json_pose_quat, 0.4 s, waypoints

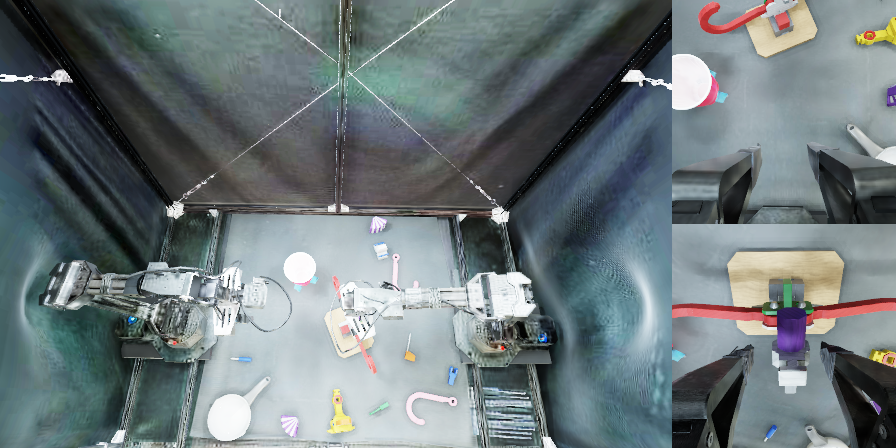R 10 -42 149, 2 1 -100, -93 -37 -2, 50. L -4 216 303, 0 -40 -92, -100 0 0, 33. Camera -219 16 1240, 44 -1 -90, 1 -100 1
{"right": {"position": [0.010, -0.042, 0.149], "rotation": [0.007, -0.829, 0.560, -0.005], "gripper": 0.050}, "left": {"position": [-0.004, 0.216, 0.303], "rotation": [0.144, 0.692, -0.692, 0.147], "gripper": 0.033}}

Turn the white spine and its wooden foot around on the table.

{"right": {"position": [0.009, -0.044, 0.146], "rotation": [0.002, -0.830, 0.558, -0.010], "gripper": 0.000}, "left": {"position": [-0.004, 0.213, 0.302], "rotation": [0.137, 0.693, -0.693, 0.144]}}
